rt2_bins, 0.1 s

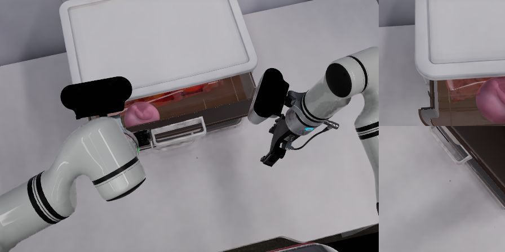R 361 -167 147, 6 20 -98, 85 -52 -6, 63. L 395 121 268, 42 1 -91, 1 -100 -1, 62. Camera 95 69 1068, 35 -8 -93, -23 -97 0

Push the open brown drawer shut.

0 128 128 128 128 128 128 0 137 128 128 128 128 128 0
